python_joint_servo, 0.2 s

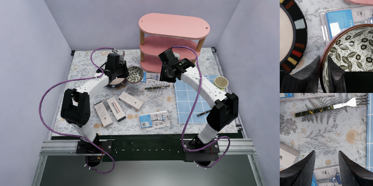R joints 33 95 90 -55 14 38, 340 -111 187, 55 5 -83, -12 -98 -14, 32. L joints -20 99 72 -12 6 -17, 434 120 130, 69 -36 -63, -22 -93 29, 9. Camera -185 18 943, 50 2 -87, 0 -100 -2
right.servo_j([0.570, 1.660, 1.568, -0.954, 0.243, 0.657])
right.gripper.move(0.032)
left.servo_j([-0.341, 1.724, 1.248, -0.213, 0.108, -0.294])
left.gripper.move(0.009)

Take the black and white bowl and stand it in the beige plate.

right.servo_j([0.454, 1.471, 1.339, -1.030, 0.314, 0.869])
right.gripper.move(0.037)
left.servo_j([-0.155, 1.842, 1.421, -0.397, 0.232, -0.062])
left.gripper.move(0.000)
